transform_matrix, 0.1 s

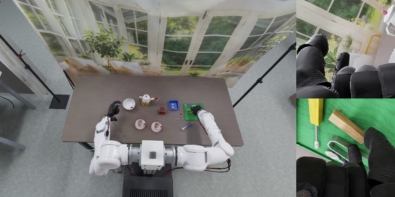R 490 -409 20, 0 30 -95, -100 8 2, 19, tips 14 -127 193, 15 -159 189, -3 -123 118, 10 -123 107, 24 -121 99. L 472 270 191, 47 -62 63, 77 -7 -64, 28, tips -22 121 197, -21 159 195, -28 122 116, -12 121 111, 6 120 103. Camera -155 36 1408, 49 -1 -87, 2 -100 2
right matrix: -0.087 -0.996 0.001 0.490 -0.951 0.083 0.298 -0.409 -0.297 0.025 -0.955 0.020; gripper: 0.019; thumb: 0.014 -0.127 0.193; index: 0.015 -0.159 0.189; middle: -0.003 -0.123 0.118; ring: 0.010 -0.123 0.107; little: 0.024 -0.121 0.099
left matrix: -0.436 0.767 0.471 0.472 -0.785 -0.068 -0.616 0.270 -0.440 -0.639 0.631 0.191; gripper: 0.028; thumb: -0.022 0.121 0.197; index: -0.021 0.159 0.195; middle: -0.028 0.122 0.116; ring: -0.012 0.121 0.111; little: 0.006 0.120 0.103

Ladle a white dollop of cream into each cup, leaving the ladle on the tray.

right matrix: -0.089 -0.996 -0.001 0.488 -0.951 0.085 0.298 -0.409 -0.297 0.027 -0.955 0.035; gripper: 0.022; thumb: 0.014 -0.128 0.193; index: 0.015 -0.158 0.188
left matrix: -0.437 0.766 0.470 0.472 -0.784 -0.069 -0.617 0.270 -0.440 -0.639 0.631 0.191; gripper: 0.030; index: -0.021 0.158 0.195
